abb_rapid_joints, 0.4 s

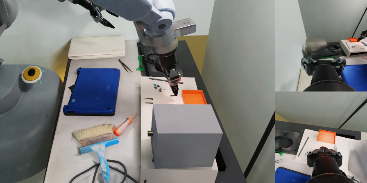R joints 20 59 -90 67 128 -31 28, 602 -198 105, 26 5 -96, 14 -99 -1, 3. L joints 88 -81 -30 -116 -5 31 5, 422 204 167, 80 -13 -58, -16 -99 0, 103. Camera 434 -839 656, 5 77 -64, 100 -7 0
T_ROB_R: MoveAbsJ [19.9,59.4,-89.5,67.3,128.4,-30.9,27.6], vmax, fine, tool0;
T_ROB_R: g_MoveTo 3.0;
T_ROB_L: MoveAbsJ [88.1,-80.6,-30.1,-116.1,-5.4,31.3,5.4], vmax, fine, tool0;
T_ROB_L: g_MoveTo 103.4;

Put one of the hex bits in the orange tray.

T_ROB_R: MoveAbsJ [16.6,67.9,-86.6,52.6,136.9,-30.9,32.0], vmax, fine, tool0;
T_ROB_R: g_MoveTo 0.0;
